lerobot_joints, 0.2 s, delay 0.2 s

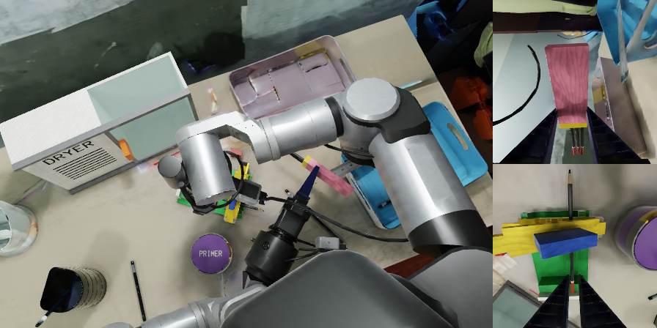R joints -75 -34 69 -95 -69 83 124, 352 -26 85, -1 0 -100, -68 74 0, 14. L joints -42 18 -92 -94 -80 41 65, 258 -233 158, 44 -90 0, 0 0 -100, 40. Camera 172 -11 982, 21 -13 -97, -53 -85 0
{"right_j1.pos": -75.0, "right_j2.pos": -34.0, "right_j3.pos": 69.0, "right_j4.pos": -95.0, "right_j5.pos": -69.2, "right_j6.pos": 83.5, "right_j7.pos": 124.3, "right_grip.pos": 14, "left_j1.pos": -42.4, "left_j2.pos": 18.0, "left_j3.pos": -92.1, "left_j4.pos": -94.2, "left_j5.pos": -79.7, "left_j6.pos": 40.8, "left_j7.pos": 64.9, "left_grip.pos": 38}

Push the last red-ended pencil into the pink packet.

{"right_j1.pos": -75.0, "right_j2.pos": -33.9, "right_j3.pos": 69.1, "right_j4.pos": -94.8, "right_j5.pos": -68.7, "right_j6.pos": 83.1, "right_j7.pos": 124.3, "right_grip.pos": 13, "left_j1.pos": -42.4, "left_j2.pos": 18.0, "left_j3.pos": -92.1, "left_j4.pos": -94.2, "left_j5.pos": -79.7, "left_j6.pos": 40.8, "left_j7.pos": 64.9, "left_grip.pos": 0}
